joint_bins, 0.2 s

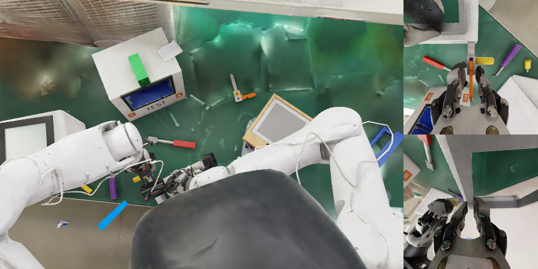R joints -28 -61 -11 -120 116 -5 -60, 251 63 94, 29 45 -84, -93 -7 -36, 12. L joints -23 -71 50 -99 100 -39 22, 326 127 102, -16 -3 -99, -11 99 -1, 19. Camera 179 -8 1038, 19 -7 -98, -34 -94 0

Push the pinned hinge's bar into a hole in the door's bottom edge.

128 128 128 128 128 128 128 0 130 131 127 121 125 127 119 0
